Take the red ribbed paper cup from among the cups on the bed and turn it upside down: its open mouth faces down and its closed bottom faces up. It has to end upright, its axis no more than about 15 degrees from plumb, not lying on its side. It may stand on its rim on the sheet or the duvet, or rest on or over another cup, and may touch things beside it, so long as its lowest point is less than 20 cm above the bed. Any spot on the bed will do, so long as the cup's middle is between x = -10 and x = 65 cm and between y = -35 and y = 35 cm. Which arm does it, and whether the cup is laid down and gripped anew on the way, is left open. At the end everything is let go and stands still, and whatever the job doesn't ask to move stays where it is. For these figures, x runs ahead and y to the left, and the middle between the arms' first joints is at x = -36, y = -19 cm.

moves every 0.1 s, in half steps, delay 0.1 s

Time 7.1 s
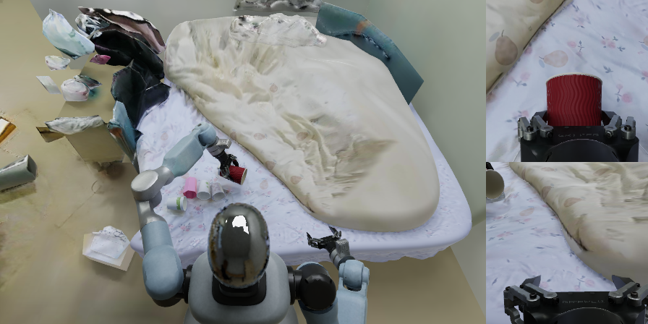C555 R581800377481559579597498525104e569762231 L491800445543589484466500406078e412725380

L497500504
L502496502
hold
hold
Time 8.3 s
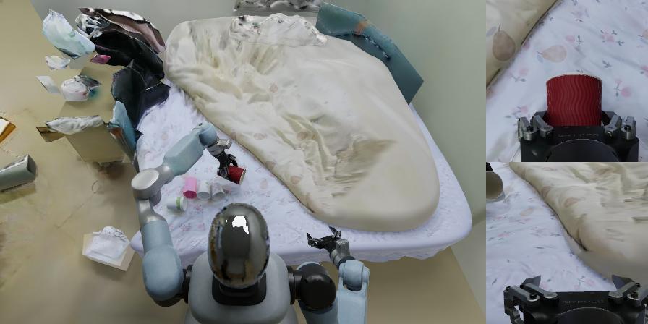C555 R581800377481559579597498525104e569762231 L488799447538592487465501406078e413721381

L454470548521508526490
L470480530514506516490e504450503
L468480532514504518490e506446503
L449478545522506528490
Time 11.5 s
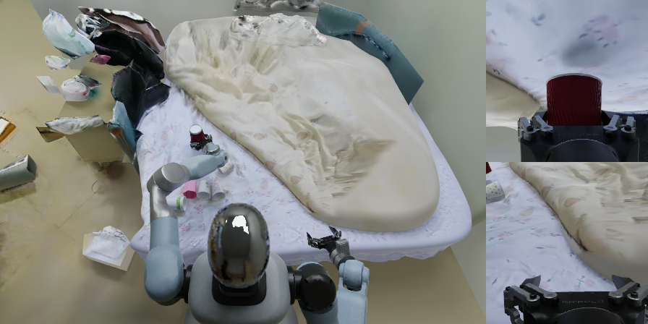C555 R581800377481559579597498525104e569762231 L435799508456542579414505449078e428716386

L498544496
L496532501
L494524501
L496516501e491526495
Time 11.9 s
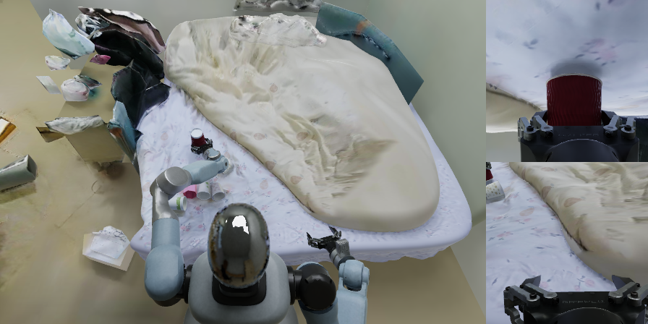C555 R581800377481559579597498525104e569762231 L435806508456541580413504450078e429722385

L496510501e489524495
L494512497498498498527
L492506499498500500526
L492502499500500500523
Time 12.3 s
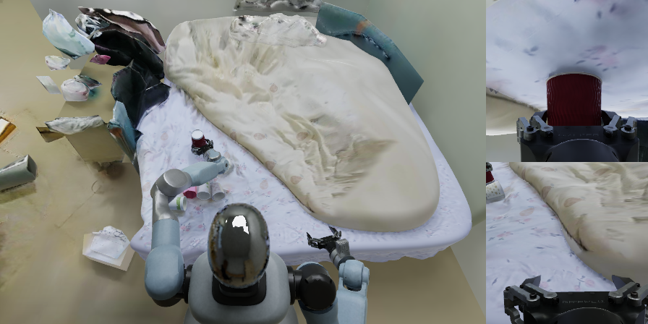C555 R581800377481559579597498525104e569762231 L436807508456541580413503451088e428725385

L494502499500498500508
hold
hold
hold
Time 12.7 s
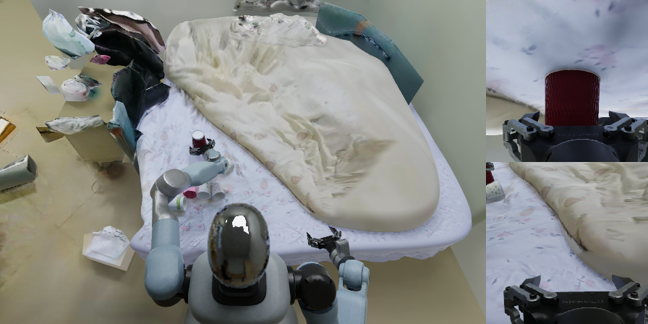C555 R581800377481559579597498525104e569762231 L435807508456541580413503450103e428725385

hold
L503486490
L510470481
L521436473
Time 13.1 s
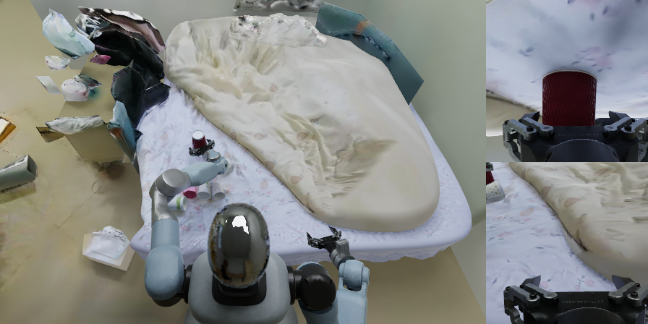C555 R581800377481559579597498525104e569762231 L435806506455542579414503449103e427723385

L526414466
L525396473e450438490
L522390479e452446486
L515436488
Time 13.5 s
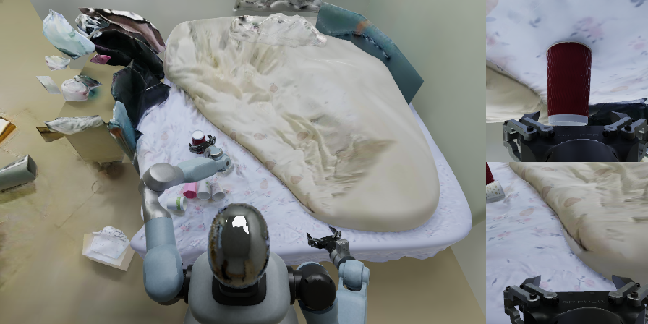C555 R581800377481559579597498525104e569762231 L438792501455541579414502450103e420713384

L514474498
L503502496
hold
hold
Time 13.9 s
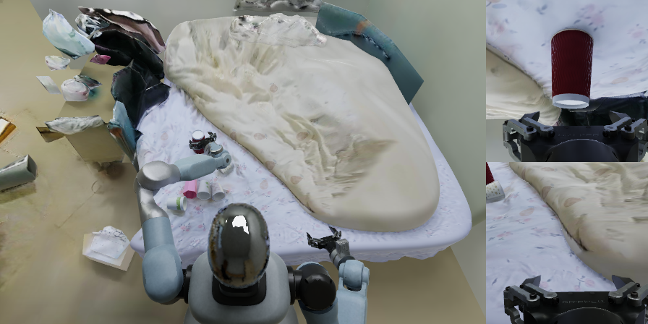C555 R581800377481559579597498525104e569762231 L439784499456541580413503450103e417709383

hold
hold
hold
hold
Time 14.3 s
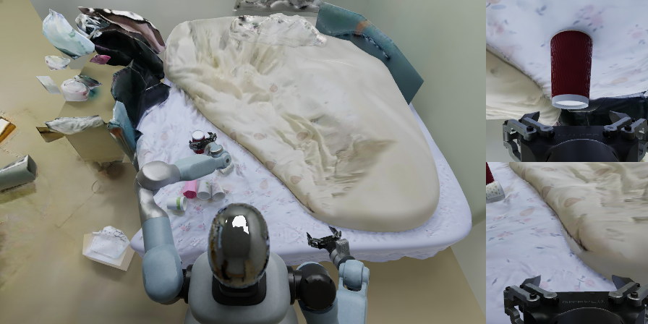C555 R581800377481559579597498525104e569762231 L439784499456541580413503450103e417709383

hold
hold
hold
hold
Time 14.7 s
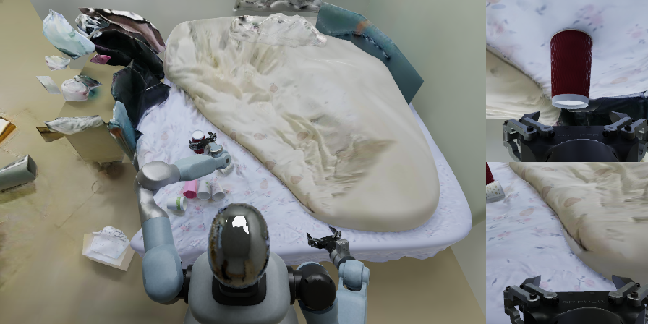C555 R581800377481559579597498525104e569762231 L439784499456541580413503450103e417709383

hold
hold
hold
hold
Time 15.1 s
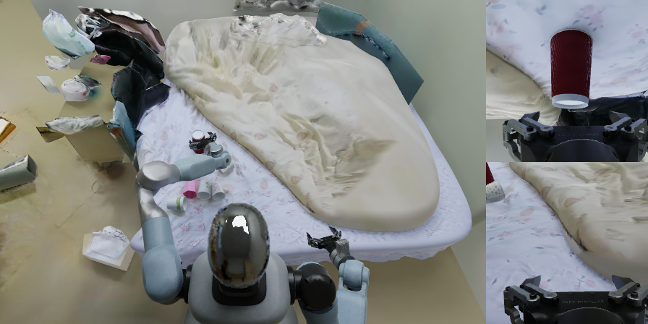C555 R581800377481559579597498525104e569762231 L439784499456541580413503450103e417709383

done
